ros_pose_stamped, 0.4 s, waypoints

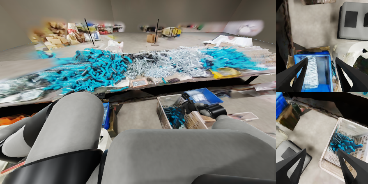R 426 -288 731, 52 37 -77, 57 -82 0, 77. L 461 386 713, 4 -41 -91, -100 -9 -1, 67. Base. Camera 64 61 1282, 70 0 -72, 0 -100 0
right_pose: {position: {x: 0.4261, y: -0.2880, z: 0.7311}, orientation: {x: -0.898, y: -0.281, z: -0.322, w: 0.103}}
right_gripper: {position: 0.0770}
left_pose: {position: {x: 0.4610, y: 0.3863, z: 0.7135}, orientation: {x: 0.720, y: -0.660, z: 0.160, w: 0.141}}
left_gripper: {position: 0.0669}
base: {forward: 0.0000, left: 0.0000, turn_left: 0.000}

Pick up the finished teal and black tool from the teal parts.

right_pose: {position: {x: 0.4253, y: -0.2873, z: 0.7316}, orientation: {x: -0.899, y: -0.279, z: -0.322, w: 0.101}}
right_gripper: {position: 0.0771}
left_pose: {position: {x: 0.4611, y: 0.3862, z: 0.7136}, orientation: {x: 0.723, y: -0.657, z: 0.161, w: 0.137}}
left_gripper: {position: 0.0674}
base: {forward: 0.0200, left: 0.0009, turn_left: 0.000}
